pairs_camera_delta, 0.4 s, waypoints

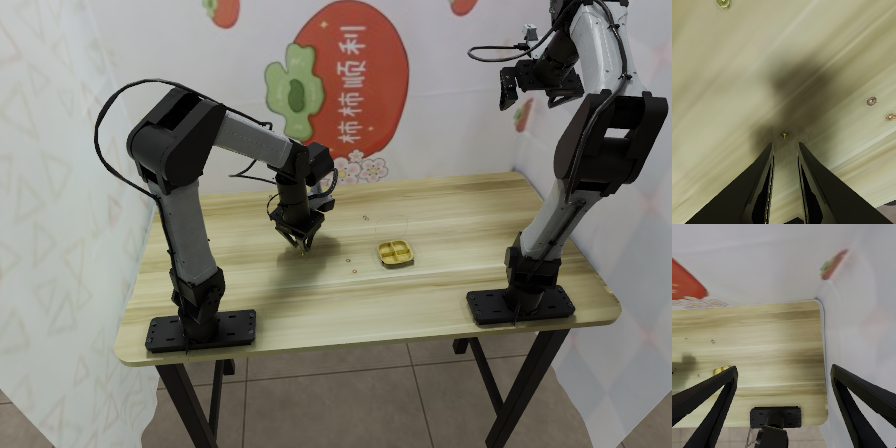R 384 -243 901, -4 37 93, 100 -6 6, 98. L -77 44 996, 6 71 70, 82 36 -44, 27. Camera 724, 0 -75 -66

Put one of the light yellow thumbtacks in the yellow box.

L: position x=+4 y=+2 z=+4 rotation rx=-0.2 ry=+0.0 rz=+0.0 grip=-1
